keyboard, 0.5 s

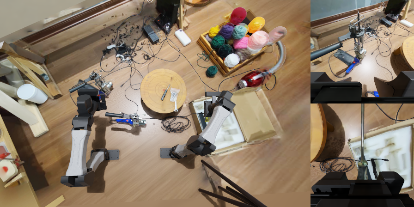R 417 884 144, 5 99 9, 100 -5 -2, 28. L -289 849 220, -2 67 74, 100 -1 3, 73. Camera 1079, 7 97 25, 100 -8 0

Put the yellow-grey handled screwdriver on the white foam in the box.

R> d124 f33 s41 k3 q6 l1 x28
